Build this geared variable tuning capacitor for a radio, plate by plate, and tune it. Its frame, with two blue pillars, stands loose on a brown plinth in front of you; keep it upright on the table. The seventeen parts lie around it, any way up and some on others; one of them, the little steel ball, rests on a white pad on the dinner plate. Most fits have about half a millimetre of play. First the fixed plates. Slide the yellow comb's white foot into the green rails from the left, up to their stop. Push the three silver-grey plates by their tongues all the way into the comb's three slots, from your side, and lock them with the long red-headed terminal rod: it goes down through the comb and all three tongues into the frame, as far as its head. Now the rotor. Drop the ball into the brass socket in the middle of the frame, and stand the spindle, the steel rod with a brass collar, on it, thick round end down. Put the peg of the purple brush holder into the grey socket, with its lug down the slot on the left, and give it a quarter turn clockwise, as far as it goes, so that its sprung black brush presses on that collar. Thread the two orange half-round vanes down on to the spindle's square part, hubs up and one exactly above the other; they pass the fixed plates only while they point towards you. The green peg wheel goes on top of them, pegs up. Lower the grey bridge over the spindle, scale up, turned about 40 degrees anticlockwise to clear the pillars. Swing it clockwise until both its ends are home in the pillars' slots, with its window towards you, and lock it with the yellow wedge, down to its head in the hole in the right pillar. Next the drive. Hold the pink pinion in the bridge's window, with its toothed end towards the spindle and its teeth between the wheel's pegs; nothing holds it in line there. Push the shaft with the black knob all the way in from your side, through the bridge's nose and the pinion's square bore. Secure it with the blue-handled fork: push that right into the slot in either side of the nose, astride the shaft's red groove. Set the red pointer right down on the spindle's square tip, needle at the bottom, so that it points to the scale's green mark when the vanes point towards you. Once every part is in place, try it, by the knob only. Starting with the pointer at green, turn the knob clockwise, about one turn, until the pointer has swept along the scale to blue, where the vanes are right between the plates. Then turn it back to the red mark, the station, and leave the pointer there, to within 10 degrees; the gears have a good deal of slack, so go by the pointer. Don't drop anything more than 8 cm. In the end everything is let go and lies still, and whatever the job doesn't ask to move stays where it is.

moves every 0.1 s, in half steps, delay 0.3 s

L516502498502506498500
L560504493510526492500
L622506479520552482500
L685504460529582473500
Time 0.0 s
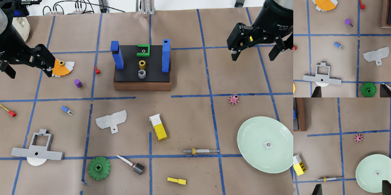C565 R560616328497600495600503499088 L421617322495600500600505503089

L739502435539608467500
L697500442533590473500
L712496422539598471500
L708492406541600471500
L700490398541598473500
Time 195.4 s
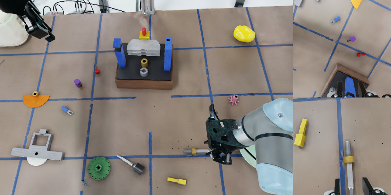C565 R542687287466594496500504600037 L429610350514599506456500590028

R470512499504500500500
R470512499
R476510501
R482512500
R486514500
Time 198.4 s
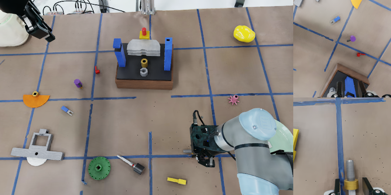C565 R532696287466594499499501600037 L429610350514599506456500590028

hold
R502500500500500500473
R502500500500500500473
R502500500500500500473
hold
R502500500500500500483
R500500500500500500488
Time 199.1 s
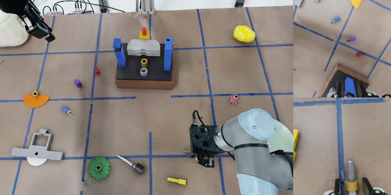C565 R532696287466594499499501600032 L429610350514599506456500590028

R500490500500500500488
R500480500500500500488
R496450506502498498490
R494424514504496496490
R479408542512490488490
R463398569520484482490
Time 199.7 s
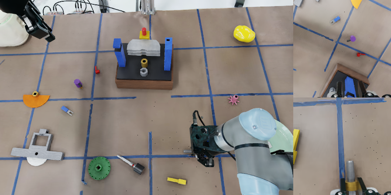C565 R532695287466594499499501600022 L429610350514599506456500590028

R450394597525476473490
R438394617531472467490
R431394631535468463490
R444420603527476471490
R440420607529474471490
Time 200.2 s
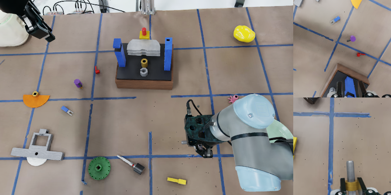C565 R529682295472596503492494600022 L429610350514599506456500590028

R438420611529474469490
R433412621533470467490
R429406632535468463490
R425400638537466461490
R440424607529474471490
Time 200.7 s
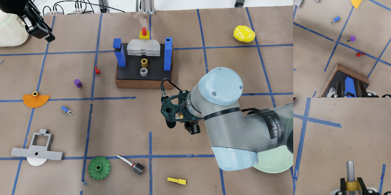C565 R520669312487598516476481595022 L429610350514599506456500590028

R440424607529474469490
R438422609529474469490
R446434597529474471490
R454448583525476473490
R461464567524480478490
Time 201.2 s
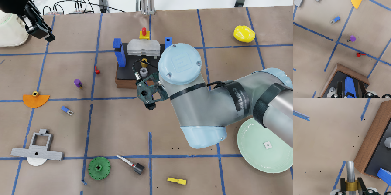C565 R511656330501595532458472586022 L429610350514599506456500590028

R467476557522482480490
R475484541516486484490
R477494538520484482490
R479504536522480478490
R481508532522480478490
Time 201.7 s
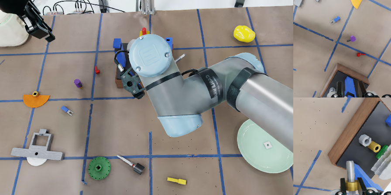C565 R504648343509589544444468576022 L429610350514599506456500590028

R481514534523478476490
R481518534525476473490
R481518530523478476490
R481518532525476473490
R479518532527476471490
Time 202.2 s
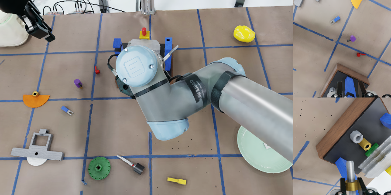C565 R502649348514583555433467567022 L429610350514599506456500590028

R481516530525478473490
R481518532525478473490
R481518532527476471490
R481518530523478476490
R481518532525476473490
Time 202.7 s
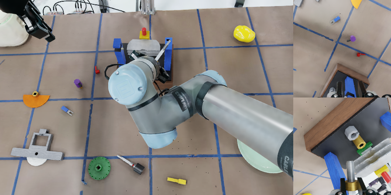C565 R499651354517572567421469553022 L429610350514599506456500590028

R479518532527476471490
R481518530525478473490
R481518528525478473490
R481516528523480476490
R481514528524480478490
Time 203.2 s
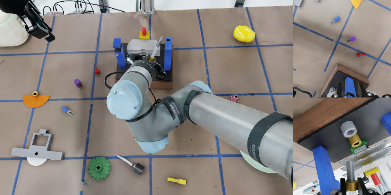C565 R496653359517560578412474539022 L429610350514599506456500590028

R484512522520484482490
R484512520518484482490
R486510520516486484490
R486510518516486484490
R486510518516486486490
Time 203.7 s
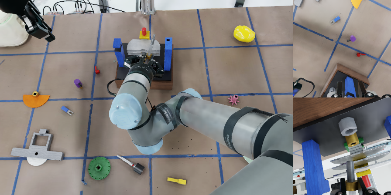C565 R494656363515548586405482527022 L429610350514599506456500590028

R488510516514488486490
R490508514512490488490
R490508514510490490490
R492506512510492490490
R492506512510492492490
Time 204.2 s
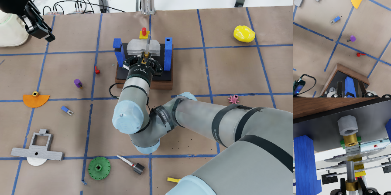C565 R492657366513540591403488519022 L429610350514599506456500590028

R492506510508492492490
R492506510508492492490
R492506508508492494490
R494506508506494494490
R494506508506494494490
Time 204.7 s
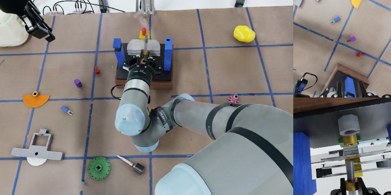C565 R491658368510535593401492514022 L429610350514599506456500590028

R494504508506496494490
R494504508506496494490
R494504506506496496490
R496504504504496496490
R496504504504496496490
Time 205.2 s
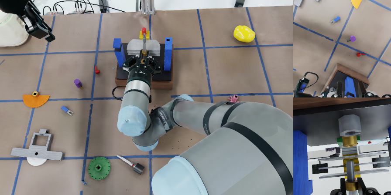C565 R491658369509531595401495510022 L429610350514599506456500590028

R496504506504496496490
R494504506506496496490
R494504506506494496490
R494504506506494496490
R496504504504496496490
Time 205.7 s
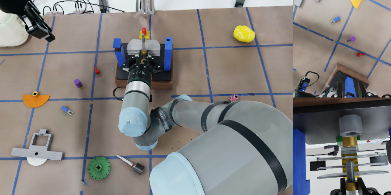C565 R490659370507529596400498508022 L429610350514599506456500590028

R496504504
R498502502
hold
hold
hold
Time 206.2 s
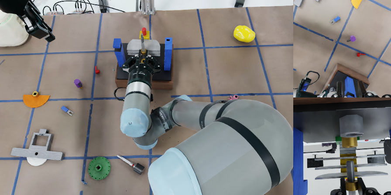C565 R490659371506526596400500506022 L429610350514599506456500590028

R498506498500494500490
R498510498502488500490
R498516496502486500490
R500522496502486500490
R500518496500490500490
R500520498500492500490
R500520498
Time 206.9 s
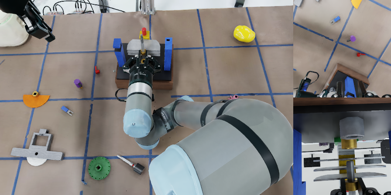C565 R489660371502525597400500502022 L429610350514599506456500590028

R500520498
R500520498
R500518500
R500518500
R500516500
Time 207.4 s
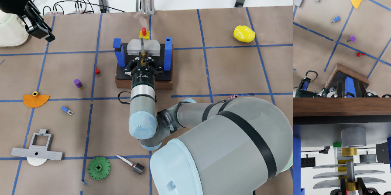C565 R489663371498525597400500498022 L429610350514599506456500590028

R500512500
R500510500
R500510500
R500510500
R500512500
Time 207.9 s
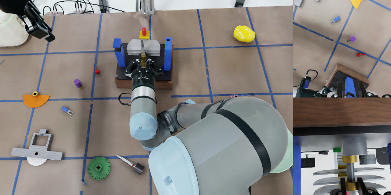C565 R489665371498525597400500498022 L429610350514599506456500590028

R500510500
R500508500
R500508500
R500506500
R500506500
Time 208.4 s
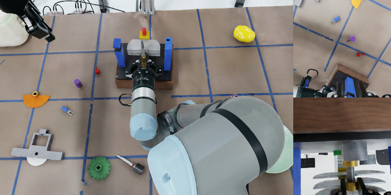C565 R489667371498525597400500498022 L429610350514599506456500590028

R500506500
R500508500
R500508500
R500508500
R500508500
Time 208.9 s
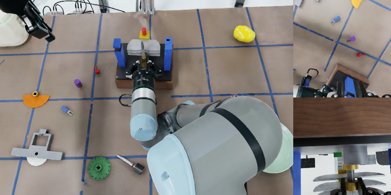C565 R489668371498525597400500498022 L429610350514599506456500590028

R500506500
hold
hold
hold
hold
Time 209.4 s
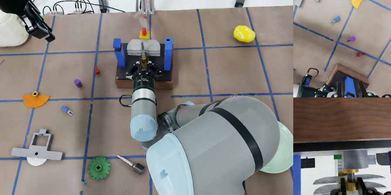C565 R489669371498525597400500498022 L429610350514599506456500590028

hold
R500500500500500500514
R500500500500500500512
R500498500500500500512
R500498500500500500512
R500500500500500500510
hold
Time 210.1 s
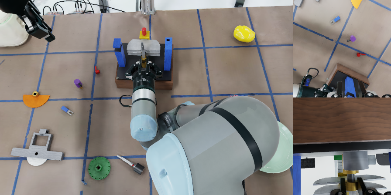C565 R489669371498525597400500498022 L429610350514599506456500590028

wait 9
R500498492
R500496486
R501492474
R501486464
R501484458
R503484454
